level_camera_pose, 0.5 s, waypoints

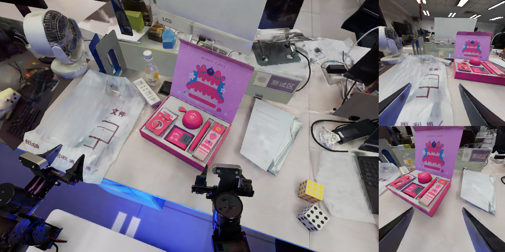R 96 591 202, 7 37 93, 100 1 -8, 88. L -388 583 259, 37 6 93, 93 0 -38, 88. Camera 756, 0 85 52, 100 0 0
R524648300507537593600501492088 L403646315537506593593500462088

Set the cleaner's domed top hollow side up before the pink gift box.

R507653347494577564599499510088
